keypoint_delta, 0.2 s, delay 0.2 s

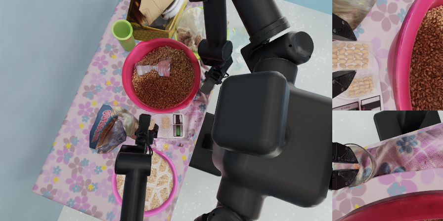R 247 935 302, 0 100 0, -81 0 58, 10. L -89 909 56, 6 90 44, 99 0 -13, 52. Camera 1027, 0 99 15, 100 0 0

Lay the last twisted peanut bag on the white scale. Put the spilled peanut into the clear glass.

R500517499490500505507500494 L511522513480505495501505484
